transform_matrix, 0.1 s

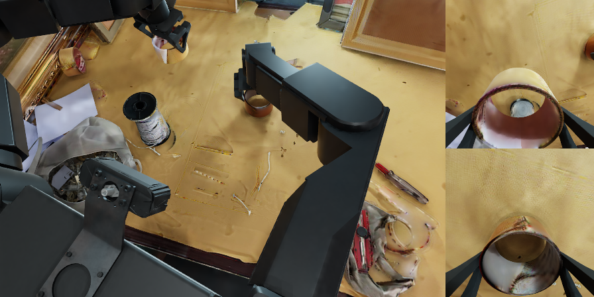R 652 55 49, 8 4 -100, 46 -89 0, 82. L 613 284 202, 9 0 -100, -10 -99 -1, 83. Base. Camera 170 -177 759, 37 31 -88, 47 -88 -11
right matrix: 0.883 0.463 0.076 0.652 0.461 -0.886 0.036 0.055 0.084 0.003 -0.996 0.049; gripper: 0.082
left matrix: 0.991 -0.105 0.088 0.613 -0.105 -0.994 0.001 0.284 0.087 -0.010 -0.996 0.202; gripper: 0.083
base: 0.000 0.000 0.000

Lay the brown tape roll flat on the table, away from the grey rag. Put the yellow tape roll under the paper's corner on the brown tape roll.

right matrix: 0.883 0.463 0.076 0.653 0.461 -0.886 0.036 0.059 0.084 0.003 -0.996 0.045; gripper: 0.070
left matrix: 0.990 -0.114 0.088 0.613 -0.113 -0.993 -0.022 0.276 0.090 0.012 -0.996 0.201; gripper: 0.071
